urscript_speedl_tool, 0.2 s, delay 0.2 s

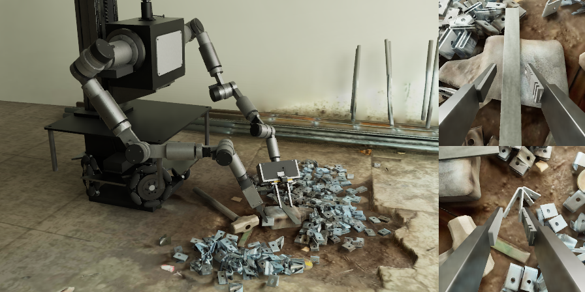R 159 832 1547, 45 89 7, 16 0 -99, 24. L 259 871 1716, 18 77 -61, -96 0 -28, 37. Camera 910, 0 34 94, 100 0 0

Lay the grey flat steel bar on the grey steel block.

speedl(in_tool([0.000, 0.000, 0.000, 0.00, 0.00, 0.00]), a=5) # right
rq_move(255) # right
speedl(in_tool([0.004, 0.003, -0.003, 0.00, 0.00, 0.00]), a=5) # left
rq_move(152) # left
